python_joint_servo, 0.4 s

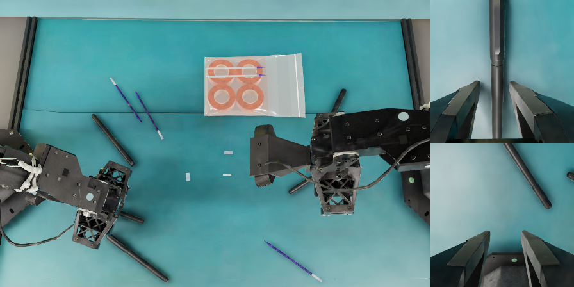R joints 3 -5 23 0 82 2, -15 -184 149, 1 -19 -98, 100 1 1, 26. L joints -13 4 44 2 51 -174, -58 219 14, 6 15 -99, 94 -35 1, 25. Camera -167 7 801, 30 0 -95, 1 -100 0
right.servo_j([0.058, -0.080, 0.407, 0.008, 1.428, 0.029])
right.gripper.move(0.026)
left.servo_j([-0.224, 0.074, 0.759, 0.030, 0.893, -3.031])
left.gripper.move(0.025)

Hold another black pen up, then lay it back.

left.servo_j([-0.235, 0.026, 0.727, 0.027, 0.979, -3.028])
left.gripper.move(0.027)
